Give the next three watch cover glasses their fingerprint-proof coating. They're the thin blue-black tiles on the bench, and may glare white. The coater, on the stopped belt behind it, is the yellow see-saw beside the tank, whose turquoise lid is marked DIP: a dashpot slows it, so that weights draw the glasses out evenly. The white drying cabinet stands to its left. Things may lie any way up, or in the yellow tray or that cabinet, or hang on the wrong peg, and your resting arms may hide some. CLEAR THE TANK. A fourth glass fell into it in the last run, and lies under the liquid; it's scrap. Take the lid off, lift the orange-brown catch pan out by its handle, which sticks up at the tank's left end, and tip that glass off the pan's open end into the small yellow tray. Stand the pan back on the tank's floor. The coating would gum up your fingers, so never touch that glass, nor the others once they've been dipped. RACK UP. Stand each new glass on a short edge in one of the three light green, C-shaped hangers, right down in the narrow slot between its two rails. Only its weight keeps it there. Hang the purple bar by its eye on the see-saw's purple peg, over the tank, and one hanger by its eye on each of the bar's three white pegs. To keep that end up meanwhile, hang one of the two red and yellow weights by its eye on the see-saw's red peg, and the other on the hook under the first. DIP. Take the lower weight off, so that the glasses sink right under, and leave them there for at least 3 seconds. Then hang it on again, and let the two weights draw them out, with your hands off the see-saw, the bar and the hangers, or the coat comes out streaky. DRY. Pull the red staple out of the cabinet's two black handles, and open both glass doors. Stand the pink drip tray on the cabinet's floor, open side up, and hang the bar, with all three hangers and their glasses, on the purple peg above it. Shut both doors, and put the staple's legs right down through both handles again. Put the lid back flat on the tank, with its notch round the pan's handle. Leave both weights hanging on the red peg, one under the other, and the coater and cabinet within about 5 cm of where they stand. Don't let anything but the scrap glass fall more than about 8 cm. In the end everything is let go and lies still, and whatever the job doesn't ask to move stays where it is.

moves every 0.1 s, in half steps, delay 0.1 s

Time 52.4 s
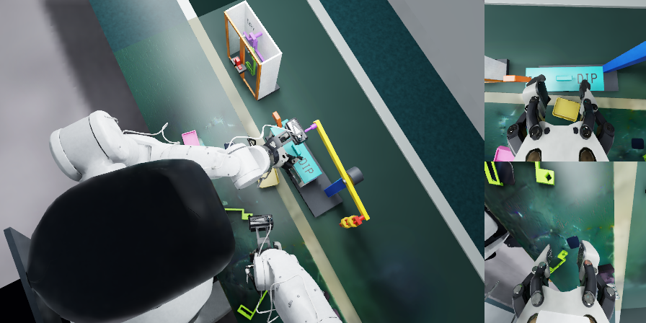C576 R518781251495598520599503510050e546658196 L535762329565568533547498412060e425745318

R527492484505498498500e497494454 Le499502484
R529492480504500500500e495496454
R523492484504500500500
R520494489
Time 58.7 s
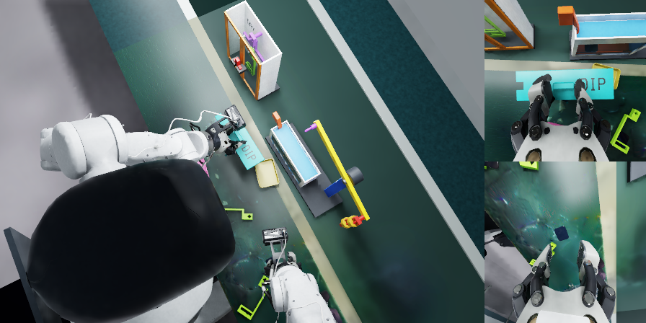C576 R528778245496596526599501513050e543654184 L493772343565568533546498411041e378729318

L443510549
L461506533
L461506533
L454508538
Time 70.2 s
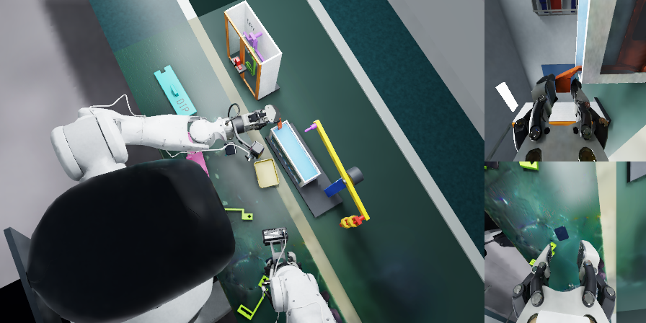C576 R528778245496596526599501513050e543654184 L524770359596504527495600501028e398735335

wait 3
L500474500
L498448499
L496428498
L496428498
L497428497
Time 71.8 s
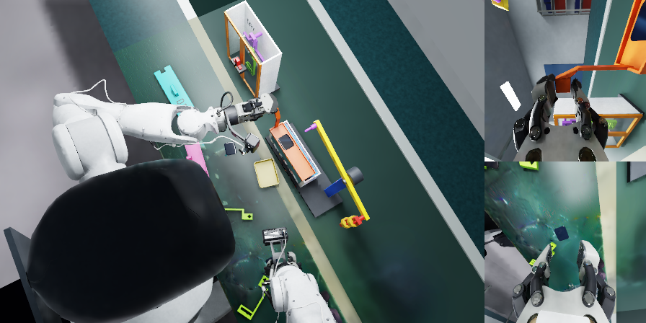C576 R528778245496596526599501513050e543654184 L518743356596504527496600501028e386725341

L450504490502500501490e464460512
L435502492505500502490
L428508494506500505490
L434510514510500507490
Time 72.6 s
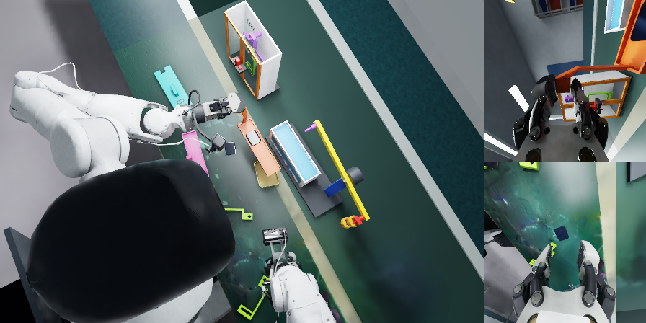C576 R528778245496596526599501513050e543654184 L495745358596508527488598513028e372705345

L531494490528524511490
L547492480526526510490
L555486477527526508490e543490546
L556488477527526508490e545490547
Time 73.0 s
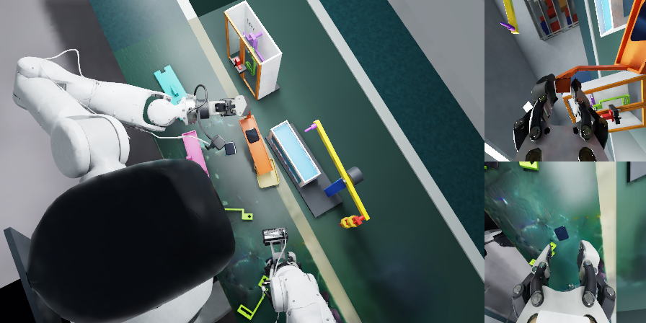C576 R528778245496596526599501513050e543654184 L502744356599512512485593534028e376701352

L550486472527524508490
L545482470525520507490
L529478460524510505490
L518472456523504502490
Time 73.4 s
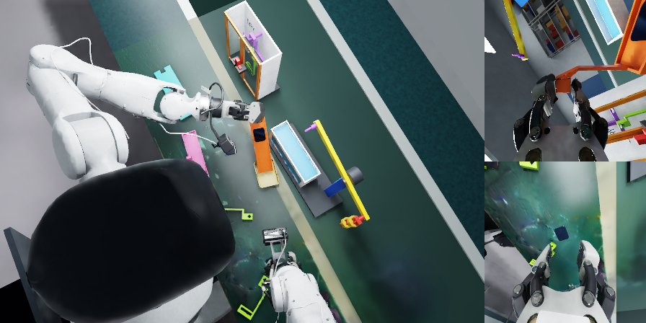C576 R528778245496596526599501513050e543654184 L511742350599517500485583554028e383700359

L511474448523502504490e519480522
L509476451523500504490e523478526
L505484465514502502490
L504486471509502500490
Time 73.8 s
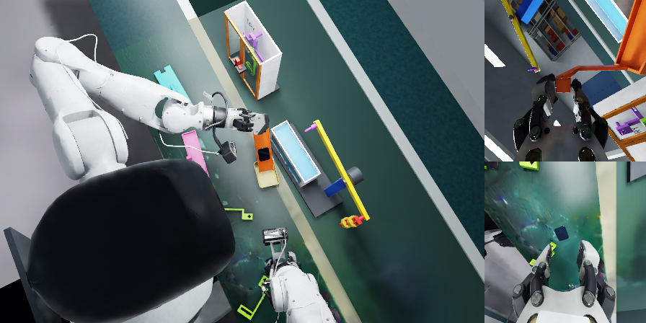C576 R528778245496596526599501513050e543654184 L513738341598520502483573566028e386698362

L506488477513500501490
L505488474511500501490e520494514
L505490478507500499490e522488519
L504492482506502501490
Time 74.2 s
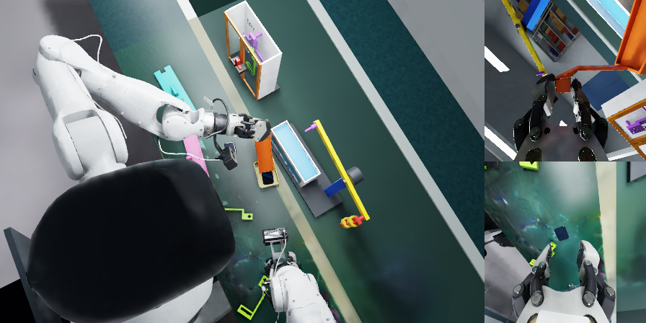C576 R528778245496596526599501513050e543654184 L514736336598521504483568572028e388698363

L505492485506502501490
L504492486506500501490
L503494484506500501490e516496509
L503494484504500500490e518492513
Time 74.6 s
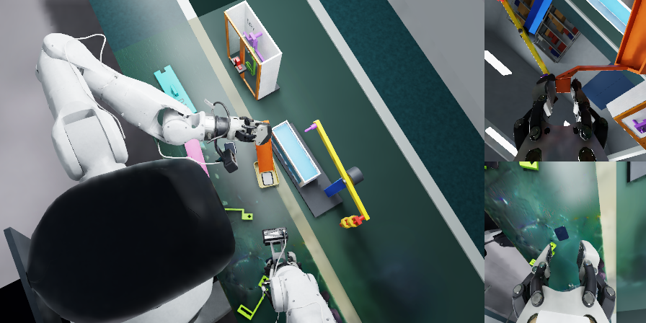C576 R528778245496596526599501513050e543654184 L514735333598522505482564575028e390698364

L503496493
L501496498
hold
hold
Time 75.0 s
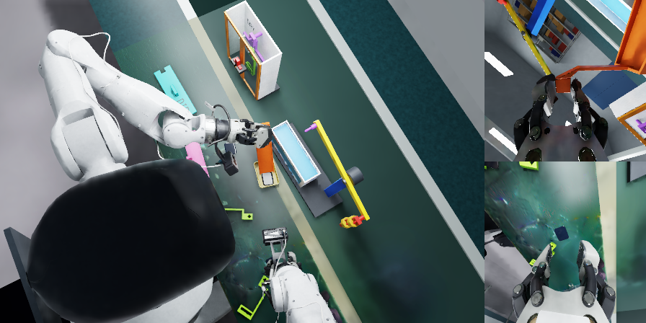C576 R528778245496596526599501513050e543654184 L515734331598522505482563576028e392697366

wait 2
L502498490506500501490
L504498482510500502490
L505492478509502500490
L504492486
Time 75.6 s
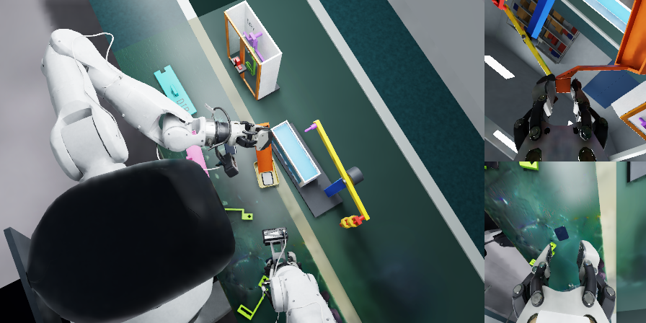C576 R528778245496596526599501513050e543654184 L515734329597523506481559578028e394697367

L504494491504500500490
L503496488506500501490
L505494485506502501490
L505494485506502501490
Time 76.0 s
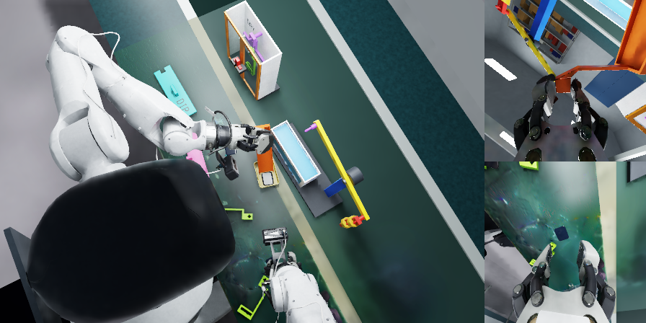C576 R528778245496596526599501513050e543654184 L515734327597523507481556581028e397696368

L503494488
L503496493
L502498496
hold
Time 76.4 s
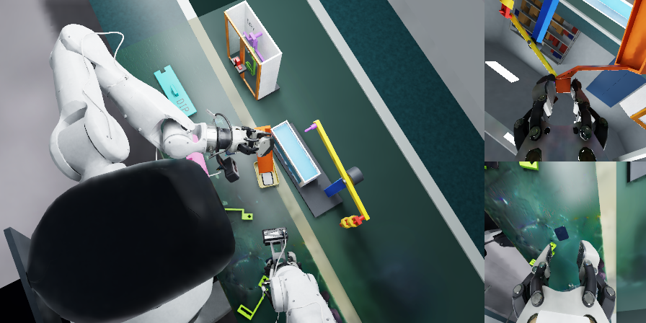C576 R528778245496596526599501513050e543654184 L516733325597523506482554582028e399696369

hold
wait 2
L502498490506498501490
L504498482509498500490
L505494474506502501490
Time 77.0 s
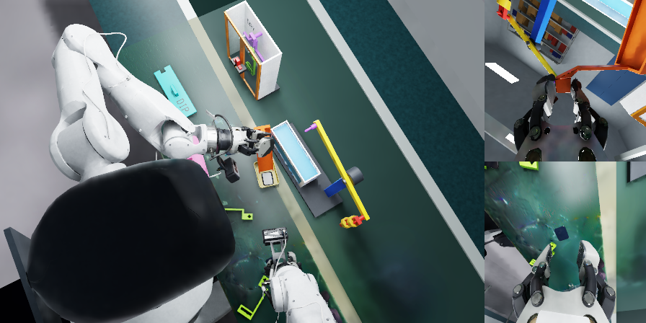C576 R528778245496596526599501513050e543654184 L516733324597523509480552583028e401697370

L504496486
L503496488504502500490
L502500486506500501490e523498506
L502498481506502501490
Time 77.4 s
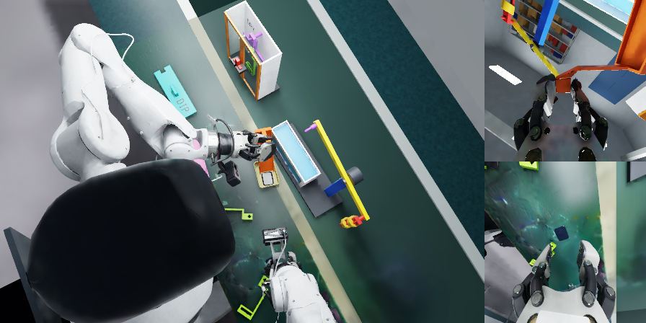C576 R528778245496596526599501513050e543654184 L517733321597523509480548585028e405697371

L502498481506502501490
L501500487
L502500492
Le509494504
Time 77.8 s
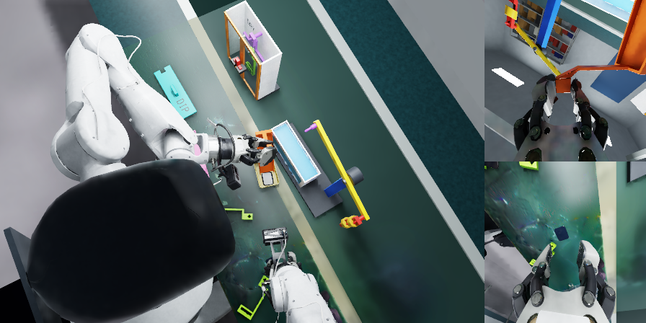C576 R528778245496596526599501513050e543654184 L517733318597523509481545587028e408698371

Le507492503
hold
hold
hold
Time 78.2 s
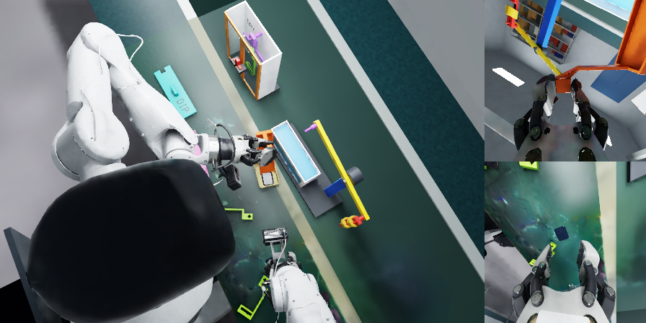C576 R528778245496596526599501513050e543654184 L517732318597523509481545587028e409697372

hold
L499498513
L495494526497500501490
L493492534496500500490
L496490533495498498490
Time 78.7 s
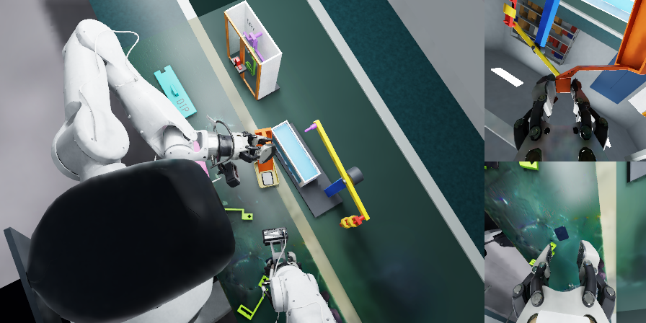C576 R528778245496596526599501513050e543654184 L516732321597524509481546586028e407694372

L489494543488494497490
L482498553483492494490e475454502
L475502565478488495490e470450499
L472502571475488493490
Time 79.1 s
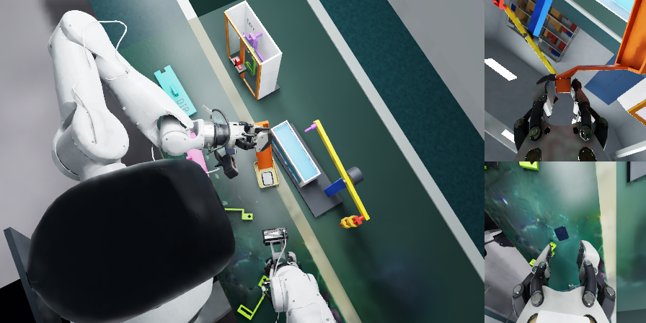C576 R528778245496596526599501513050e543654184 L514731329597522509479557580028e402687372

L479502552483492494490
L478506554482490496490
L474504561474488495490
L479504552482490496490
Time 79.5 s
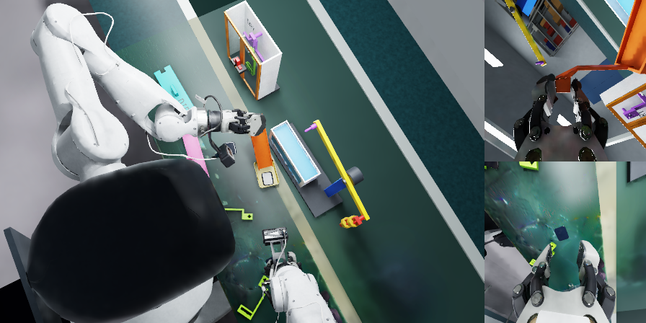C576 R528778245496596526599501513050e543654184 L509730340597519512478571567028e396680372

L480508544481490494490
L479510545471488491490
L482520540469486490490
L489520524470488489490
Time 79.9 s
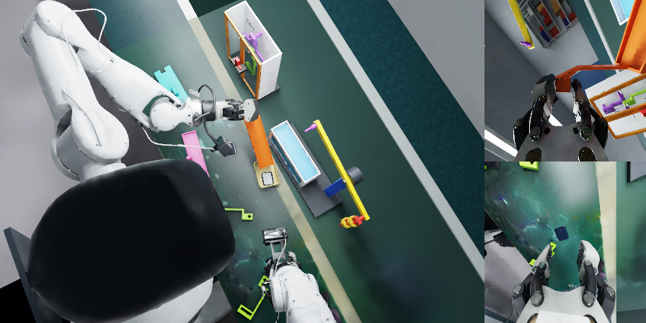C576 R528778245496596526599501513050e543654184 L505731350597515516478583551028e394677371

L495526506468490488490
L497528503469490486490
L497530501469490486490
L497530501468490488490
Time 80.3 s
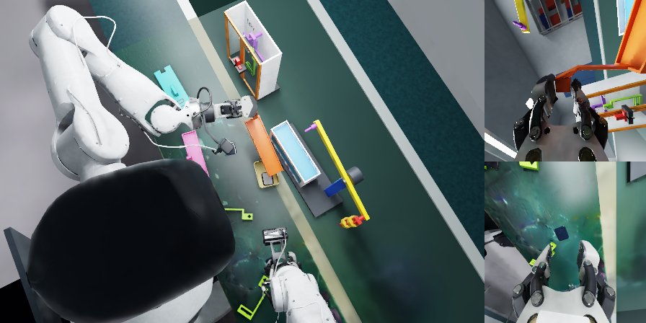C576 R528778245496596526599501513050e543654184 L504736352597509521485594530028e397682371

L502528501466490487490
L504528502467490485490
L531522510478494490490
L552518515486496496490
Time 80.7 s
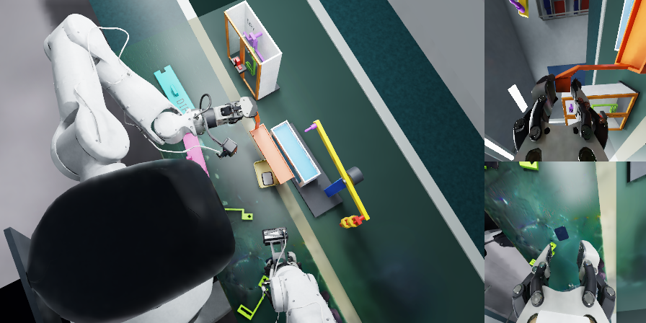C576 R528778245496596526599501513050e543654184 L505741353596505526493600506028e401690372

L558504518492496494490
L549502513
L539504511
L533504510
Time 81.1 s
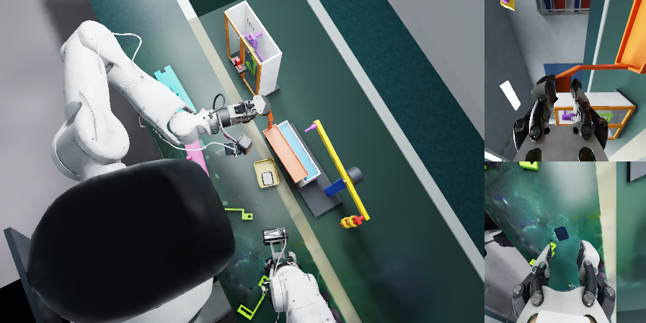C576 R528778245496596526599501513050e543654184 L515744355596504528495600500028e407696372

L526502510e506516496
L523502508e502514495
L516506507
L515506507
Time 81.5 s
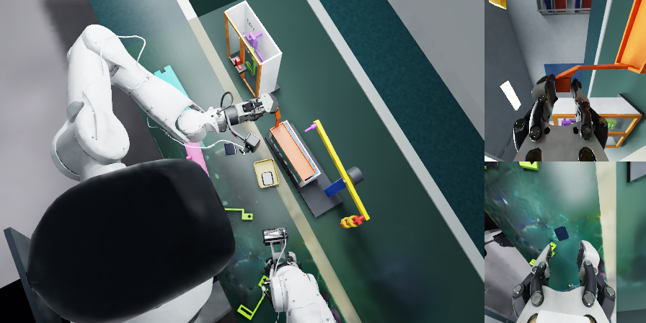C576 R528778245496596526599501513050e543654184 L520744357596504527496600501028e409699371

L513504506
L515502505
L514500504
L509498504
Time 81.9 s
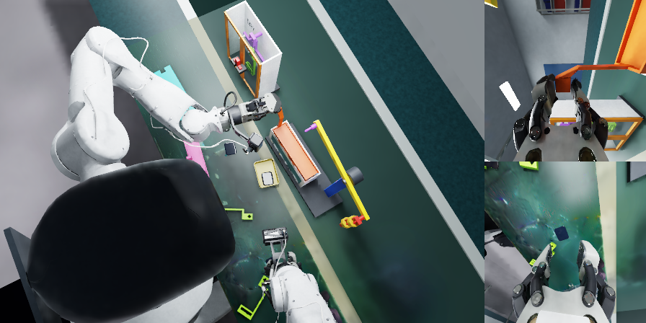C576 R528778245496596526599501513050e543654184 L523745358596504528496600501028e410700371

L503498503
L502500501
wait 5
L500506504
L499510506498500499490
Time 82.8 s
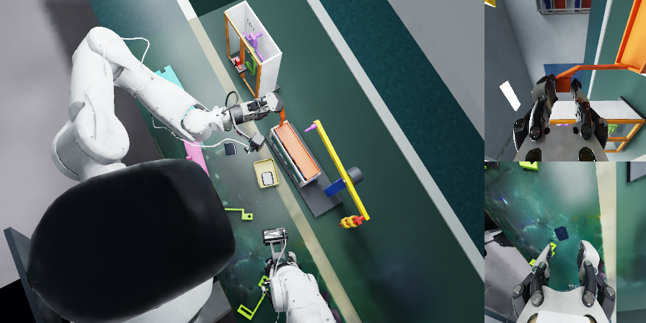C576 R528778245496596526599501513050e543654184 L523745358596504528496600501028e411701371

L498508505
L497512501
L498516499
L499520497
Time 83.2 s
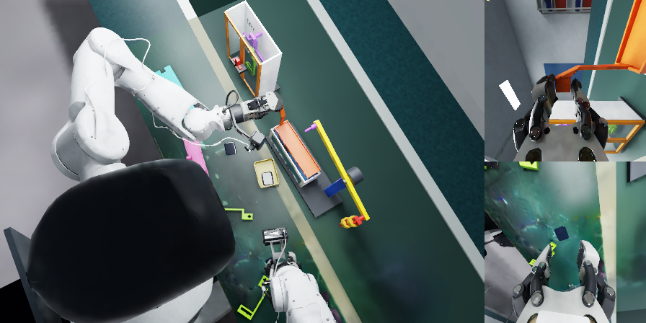C576 R528778245496596526599501513050e543654184 L523747359596503528497600500028e411702371

L499512497
L497512497
L498514499
L498518499
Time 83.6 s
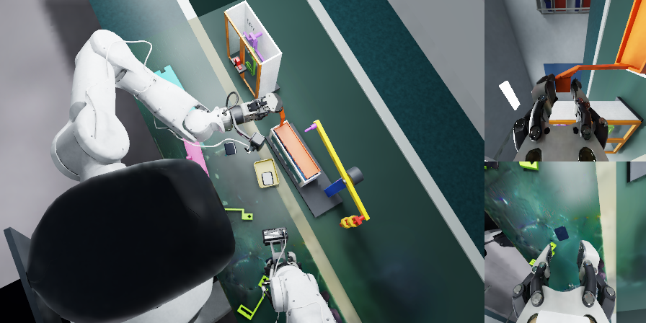C576 R528778245496596526599501513050e543654184 L524749359596503528497600500028e412703370

L498518499
L500500500
L500500500500500500490
hold
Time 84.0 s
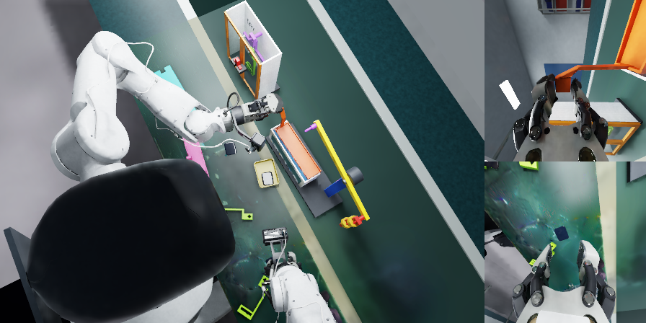C576 R528778245496596526599501513050e543654184 L524749359596502528498600500028e413704370

L498504499
L498504499
hold
L495488498499500502490
L493472497498500505490
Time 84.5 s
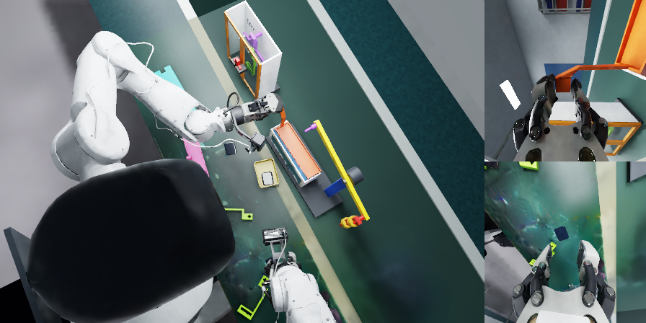C576 R528778245496596526599501513050e543654184 L524749359596502528498600500028e413703370

L494474499
L500482500
L502494501
L502496501
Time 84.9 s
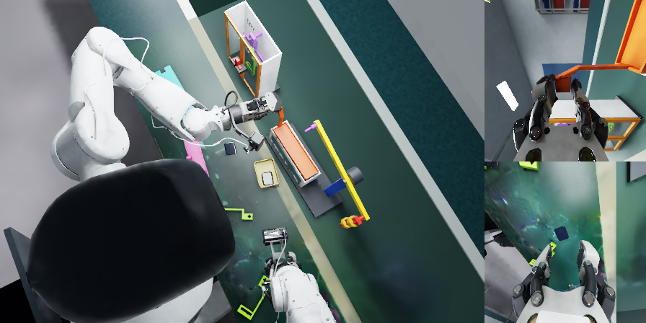C576 R528778245496596526599501513050e543654184 L523747359596505528495600499028e411701371

L502496501
L502496501
L502496501
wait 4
L501504503
L503508503
L501512503
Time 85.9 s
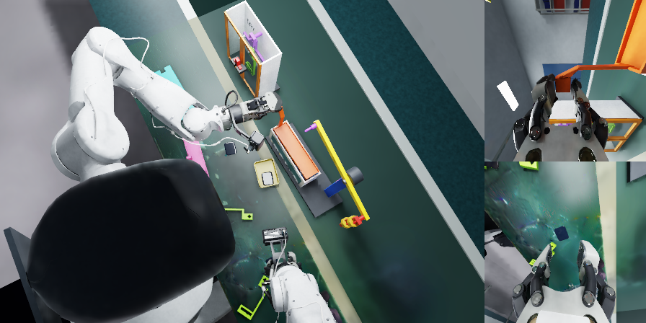C576 R528778245496596526599501513050e543654184 L523746359596505528495600499028e411701371

L500516500
L501518498
L499514497
L499514497
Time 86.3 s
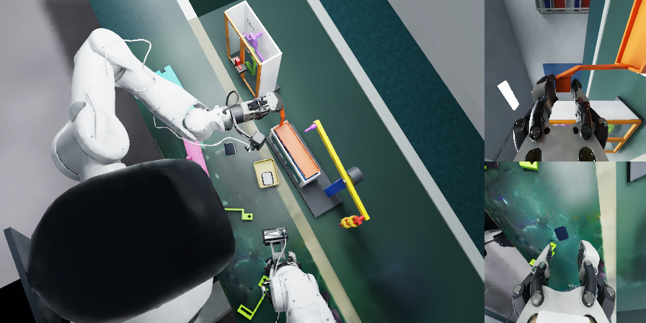C576 R528778245496596526599501513050e543654184 L524748360596504528496600499028e412702370

L498518499
L496522498
L497522497
L498524499
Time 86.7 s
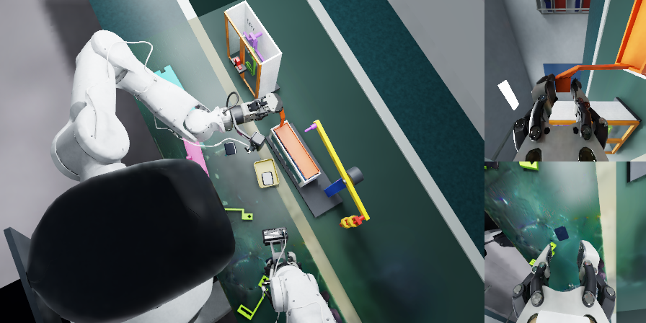C576 R528778245496596526599501513050e543654184 L524750360596504528497600499028e412703370

L498522499
L498514499
L497516497
L497518497
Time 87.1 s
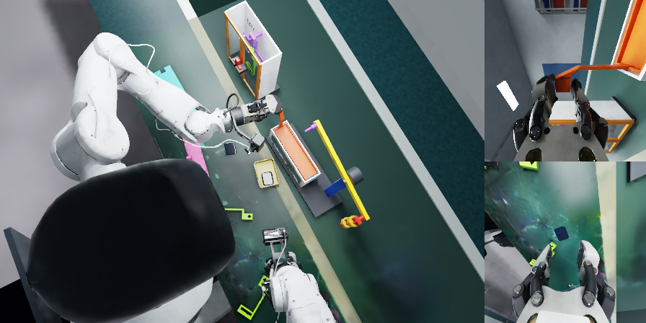C576 R528778245496596526599501513050e543654184 L524753360596504528496600499028e413705369

L498520499
L498520499
L499520497
L497522497e493516490
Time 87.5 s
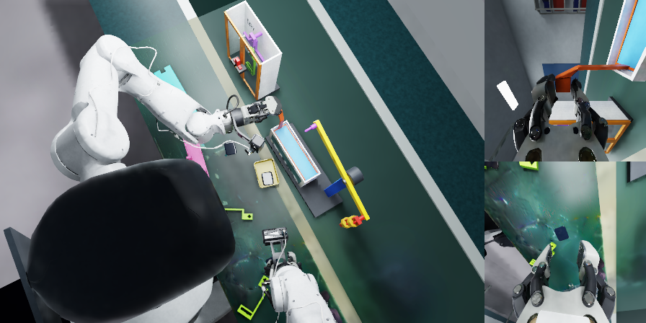C576 R528778245496596526599501513050e543654184 L524756360596504528496600499028e414706369

L496520498e493516490
L497522501
L500516500
L499514497
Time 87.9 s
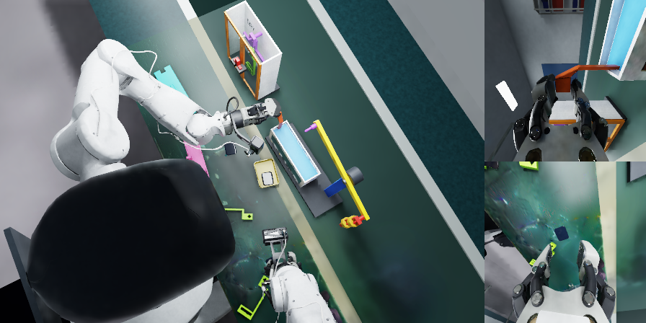C576 R528778245496596526599501513050e543654184 L523759360596504528496600499028e414709367

L498516499
L498520499
L499520497
L497520497
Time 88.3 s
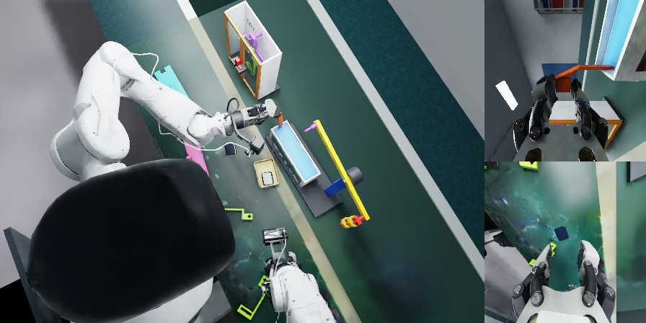C576 R528778245496596526599501513050e543654184 L524761360596504528496600499028e414711367

L497520497
L496522498e492516490
L497520497e491518487
L497516501
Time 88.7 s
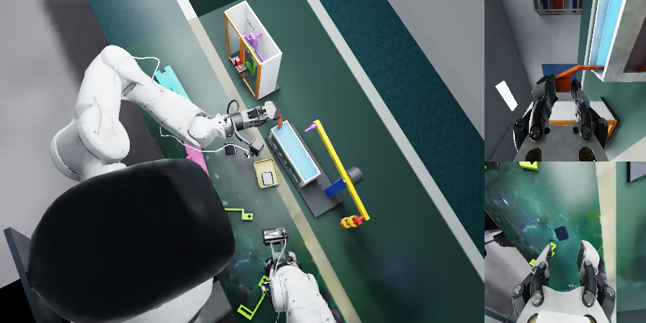C576 R528778245496596526599501513050e543654184 L524764359596504527496600499028e415713365

L498516499
L498518499
L498518499
L499520497
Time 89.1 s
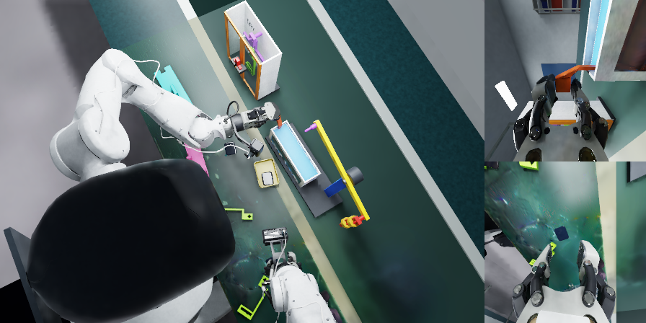C576 R528778245496596526599501513050e543654184 L524767360596504528496600499028e415715364

L499518497
L497516497
L496516498e490512489
L497514497e488514488
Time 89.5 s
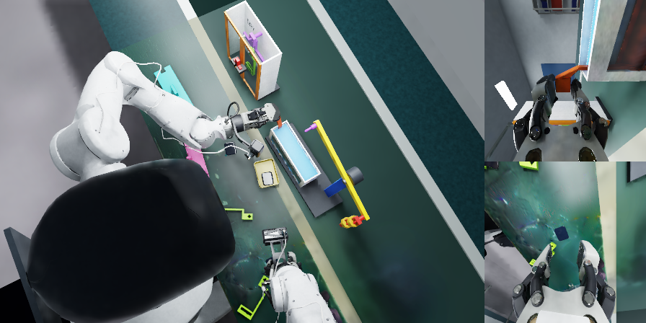C576 R528778245496596526599501513050e543654184 L524769360596504527496600499028e415716363

L497512501
L498508499
L498508499
L498506499
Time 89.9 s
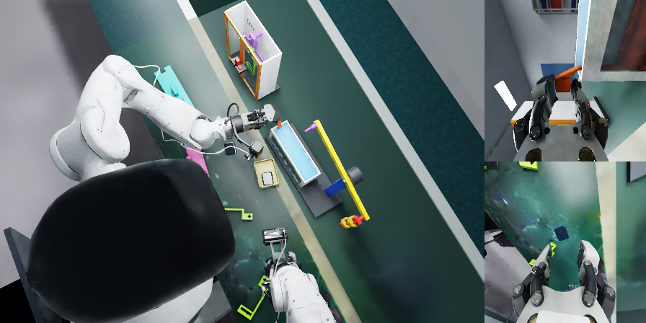C576 R528778245496596526599501513050e543654184 L524771360596504528496600499028e414718362

L498506499
L498506499
L498506499
L498504499
L498504499
L498504499
hold
L500500500
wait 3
L500500500500500500517
L500500500500500500517
L500500500500500500514
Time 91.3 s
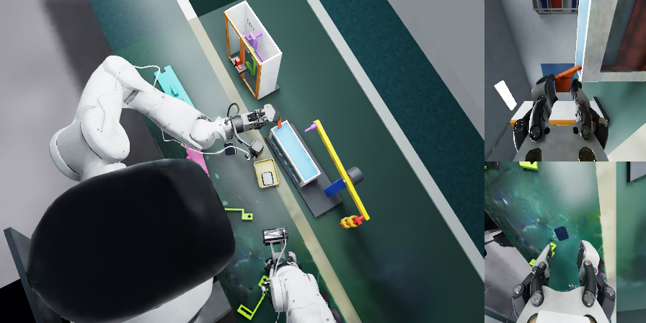C576 R528778245496596526599501513050e543654184 L524771360596504528496600499035e414718361

hold
hold
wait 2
L473500492
L447500487
